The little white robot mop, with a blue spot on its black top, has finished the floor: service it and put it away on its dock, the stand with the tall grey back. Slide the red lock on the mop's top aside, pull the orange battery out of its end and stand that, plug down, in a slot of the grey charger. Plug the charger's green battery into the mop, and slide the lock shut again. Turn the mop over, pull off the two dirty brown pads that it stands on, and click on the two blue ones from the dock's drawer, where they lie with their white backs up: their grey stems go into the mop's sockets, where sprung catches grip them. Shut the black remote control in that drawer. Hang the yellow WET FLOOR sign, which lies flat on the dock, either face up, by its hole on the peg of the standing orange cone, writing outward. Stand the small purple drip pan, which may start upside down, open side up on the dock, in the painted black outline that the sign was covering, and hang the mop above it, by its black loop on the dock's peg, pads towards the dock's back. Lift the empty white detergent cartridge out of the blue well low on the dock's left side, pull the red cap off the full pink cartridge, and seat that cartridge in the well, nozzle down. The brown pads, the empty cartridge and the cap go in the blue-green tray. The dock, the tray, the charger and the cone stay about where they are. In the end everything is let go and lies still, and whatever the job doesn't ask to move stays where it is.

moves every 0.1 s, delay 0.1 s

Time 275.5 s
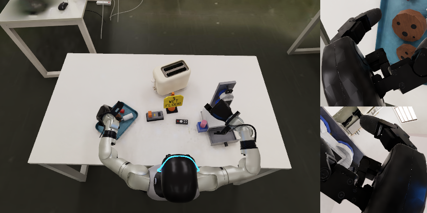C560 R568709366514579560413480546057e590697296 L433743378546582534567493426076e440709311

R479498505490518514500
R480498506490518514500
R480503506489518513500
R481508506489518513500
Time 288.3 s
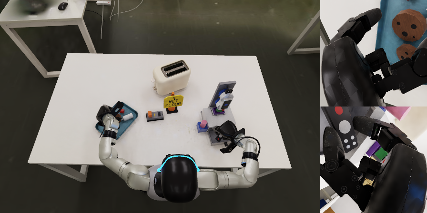C560 R583745347508598519423494563026e590708287 L433743378546582534567493426076e440709311

R500491505504501502490
R500491505504501502490
R500491505504501502490
R500491505504501502490
R500492504503501501490
R501495503
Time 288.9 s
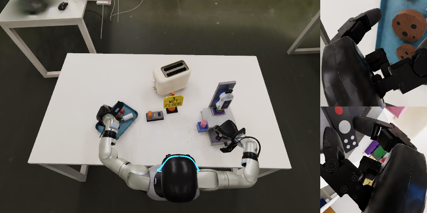C560 R583744348507598521423492563026e590708287 L433743378546582534567493426076e440709311

R501497501
R501498501
R501498501
R501498501
R501498501
R501498501
R501498501
R501498501
R500501501499500501490
R498504501
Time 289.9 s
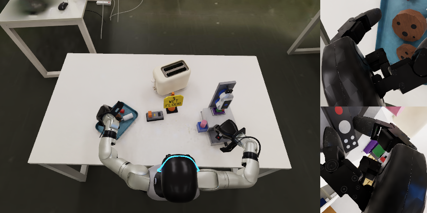C560 R583743348507597522423491564026e590708287 L433743378546582534567493426076e440709311

R496510501497501502490
R495514500496501501490
R496514501496501501490
R498510500
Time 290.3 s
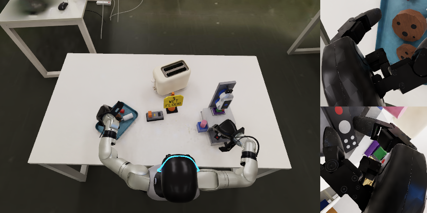C560 R582745349505598520424491564026e590710288 L433743378546582534567493426076e440709311

R499510499
R499510499
R498511499498501500490
R499509500
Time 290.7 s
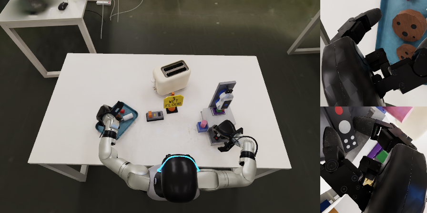C560 R581748349505598518424492565026e589711289 L433743378546582534567493426076e440709311

R499508499
R500507499
R499504499
R499504499
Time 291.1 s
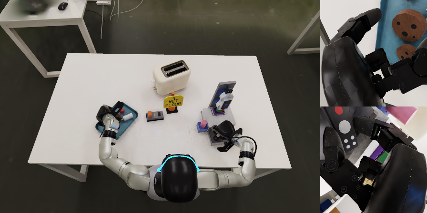C560 R582749349505598517425492566026e589712289 L433743378546582534567493426076e440709311

R499503499
R499503499
R499503499
R498502499
R498502499
R498502499
R498502499
R499501499
R499502499
R499502499
R499502499
R499502499
R499502499
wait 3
R499500500500499500518
R500500500500499500518
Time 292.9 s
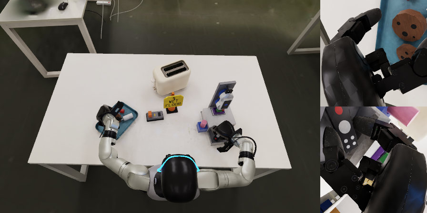C560 R581750349505598517425493566026e589712289 L433743378546582534567493426076e440709311

R500496499500500500515
R501492499500500500510
R501484497501501501507
R502478496502502501506
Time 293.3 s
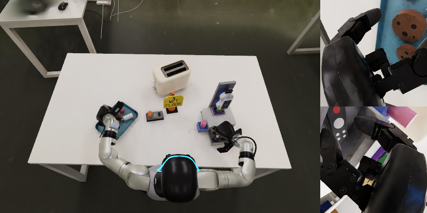C560 R581749348505599516424493565032e589711288 L433743378546582534567493426076e440709311

R503476492503506503500
R503475490505509504500
R504478486507514506496
R504482484508517507500
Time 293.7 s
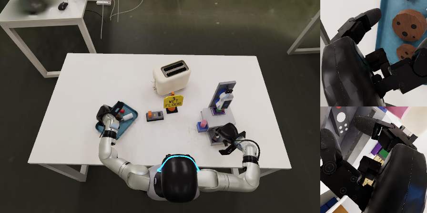C560 R583745342504599515430492571033e591708281 L433743378546582534567493426076e440709311

R505482486511520508500
R507483486512520508500
R509484488513521508495
R510487489512520507495
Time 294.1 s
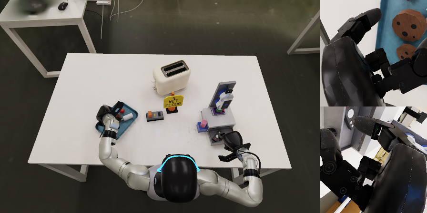C560 R584743334498598522450480584033e589707267 L433743378546582534567493426076e440709311

R510494490509521507494
R510497491508520507495
R511500493507521507495
R511502493507521507500
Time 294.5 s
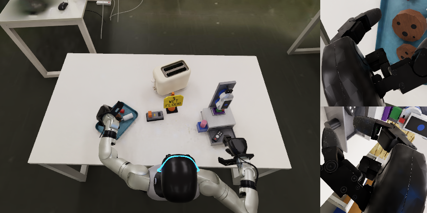C560 R587742330495594533475467591028e584712258 L433743378546582534567493426076e440709311

R511504494506521507495
R510505493506520507500
R509507493505520507495
R508507493505520507500
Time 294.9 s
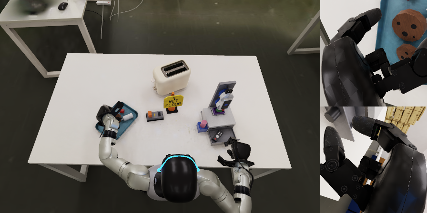C560 R591743328495590543503457590024e578717253 L433743378546582534567493426076e440709311

R508507493505520507495
R508506493505520507500
R508507493505520507505
R508507493505520508500
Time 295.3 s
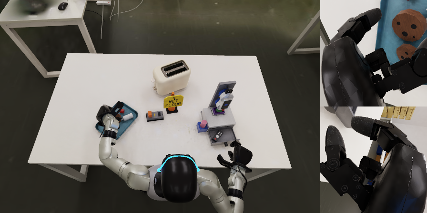C560 R594745326498586551530452583020e572723252 L433743378546582534567493426076e440709311

R508508496504519507504
R507509500504519507500e481521508
R507512505504520507490e482524515
R507513507504520507500
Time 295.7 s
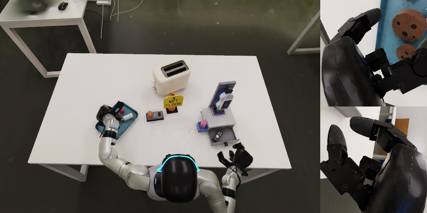C560 R597747326502582558554451568013e566730254 L433743378546582534567493426076e440709311

R507514508503518506500
R507514507502516506500
R505512506501512504505
R502509502500507502506
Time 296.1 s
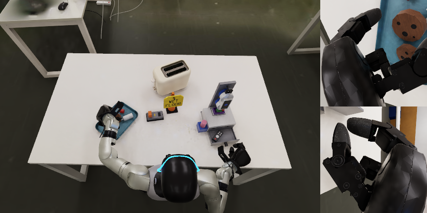C560 R599751330507578562572453551003e562737261 L433743378546582534567493426076e440709311

R500508502500506501500
R500506503500506501500
R500506505501507502500
R500506504500506502500
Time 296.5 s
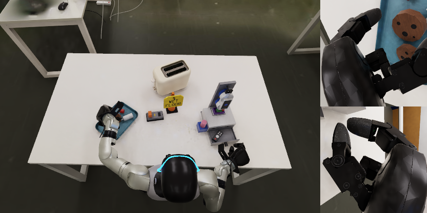C560 R601753332510577563578454543003e560739265 L433743378546582534567493426076e440709311

R500506503500505502496
R500505503500504501500
R498504502
R498502501
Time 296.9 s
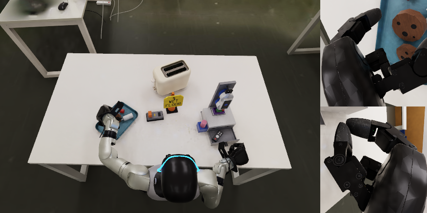C560 R601755333512576563582457537000e559740268 L433743378546582534567493426076e440709311

R497500500
R497500501
R497500501
R497500501
R497499501
R497499501
R497499501
R497499501
R496499501
R496499501
R497499501
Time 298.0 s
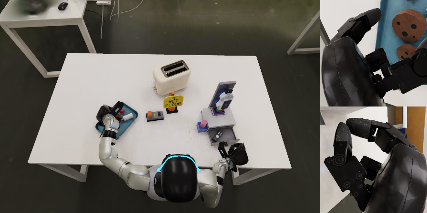C560 R602755333513577563583457536000e559741268 L433743378546582534567493426076e440709311

R497500501
R497500501
R497500501
R497500501
R497500501
R497500501
R497500501
R498499500
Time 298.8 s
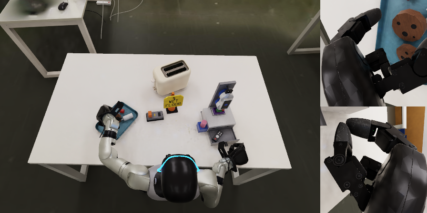C560 R601755333513577563582457536000e559741268 L433743378546582534567493426076e440709311

hold
hold
hold
hold
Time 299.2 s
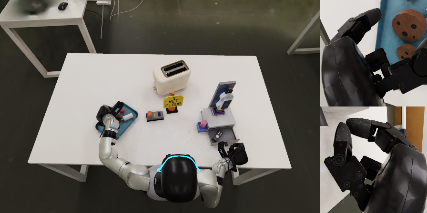C560 R601755333513577563582456537000e558741268 L433743378546582534567493426076e440709311

R499501503
R499502506
R499503512
R499504516
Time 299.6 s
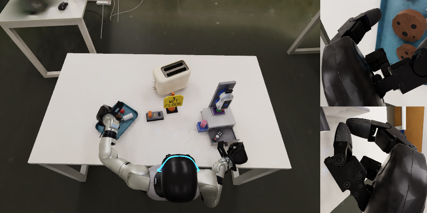C560 R600755335512577563582456537000e559741270 L433743378546582534567493426076e440709311

R499503522
R498503525
R497502528
R497502528
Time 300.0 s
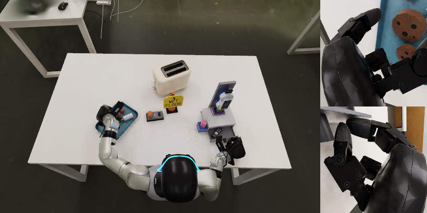C560 R599756343512576564582456537000e559742276 L433743378546582534567493426076e440709311

R498502518
R498502516
R498501516
R498500519
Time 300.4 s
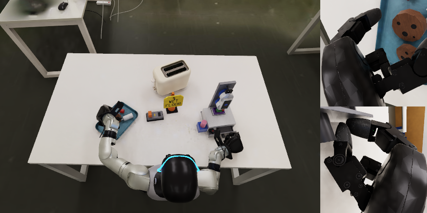C560 R598756350512577563582457537000e560742283 L433743378546582534567493426076e440709311

R499500512
R499500510
R499499510
R498498512
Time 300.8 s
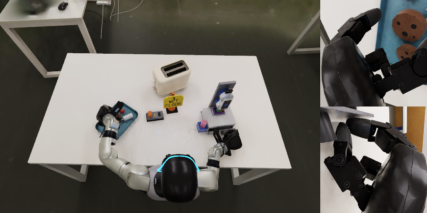C560 R598757354512577562582457537000e560742287 L433743378546582534567493426076e440709311

R498498511
R498498511
R498498509
R499498508
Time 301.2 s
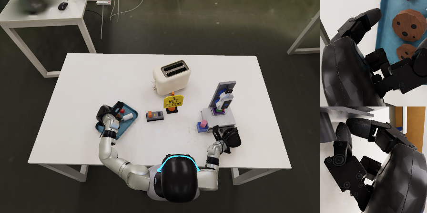C560 R598757357513577562582457537000e560741290 L433743378546582534567493426076e440709311

R499498507
R499498507
R499497505
R498497505
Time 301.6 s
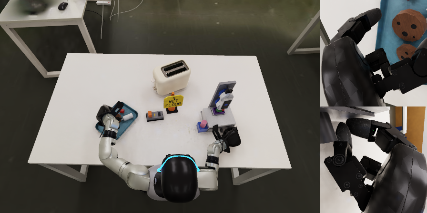C560 R598757357513578562582457537000e560741291 L433743378546582534567493426076e440709311

R498497505
R498497505
R498497505
R498497505
R498497505
R498497504
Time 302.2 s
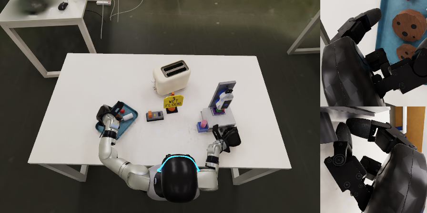C560 R598757358513578562582457537000e560741291 L433743378546582534567493426076e440709310

R499497503
R499497503
R499497503
R499497503
R499497503
R499497503
R498497502
R499497502
R499497502
R499498502
R499497502
R499497502
R499498502
R499498502
R499498502
R499498502
R499498500 L501497499501502499500
R499498498 L502493498502503498500
R500497493 L504489497504506496500
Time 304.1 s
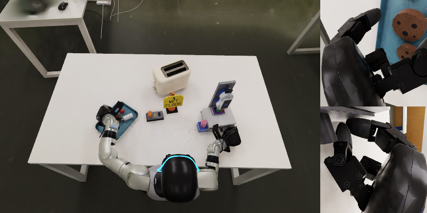C560 R598757358513578561582457537000e560741291 L433743378546582534567493426076e440708310

R501497487 L507486496506507493500
R503495482501500500514 L506486495506507493500
R506493478500500500508 L506487495505506493500
R510487479501499500519 L504490498503503496500
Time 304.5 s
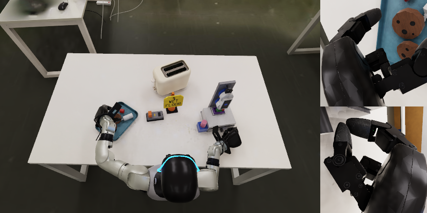C560 R597754355512576564581455539001e560741288 L433739376553577535562493422076e438708306

R513482480502498500517 L503494500502502498500
R513482484503497500535 L502497500
R512483488503497500531 L501498500
R512485491502498500524 L501498500
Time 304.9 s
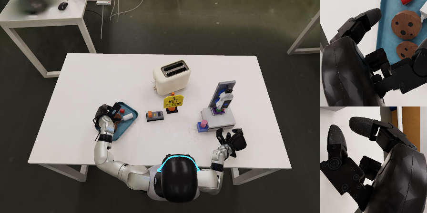C560 R600748351509573567578453541019e564741282 L434738376555575535560493420076e437707305

R510492492500500501516
R509496492500501501525
R509497491500501501522
R509496491500500501518
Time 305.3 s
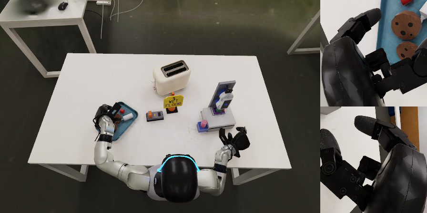C560 R601744351507571570576451543038e566740281 L434738376556575535560493420076e437707305

R510495491500500500512
R509497492500501501509
R509497492500501500513
R509497492500501501512
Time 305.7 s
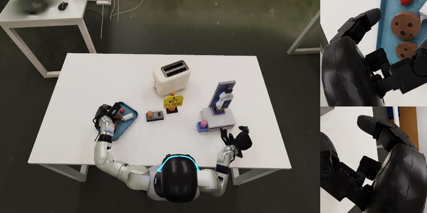C560 R603741350505570571575450544047e567739280 L434737376556575535560493420076e437707305

R508499492499502500510
R507501492499503501507
R507503492498503501506
R507504492498503501505
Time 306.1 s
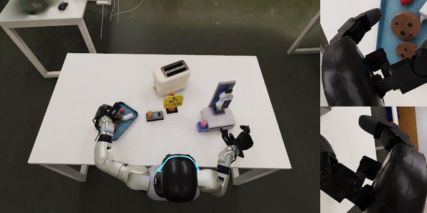C560 R603740350504569572574449544053e568738280 L434737376556575535560493420076e437707305

R507504492498503501505
R507504492498504501505
R507504492498504501505
R507505492498504501505
R507504492498503501505
